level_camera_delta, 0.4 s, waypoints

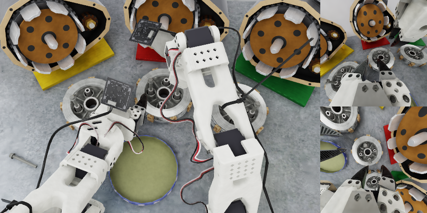R 48 468 284, -5 97 22, 42 -18 89, 30. L -31 477 243, 32 43 84, 93 1 -36, 20. Camera 567, 1 91 42, 100 -1 0

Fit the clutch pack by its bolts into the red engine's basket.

R512484493540540528494 L500500500500500500500
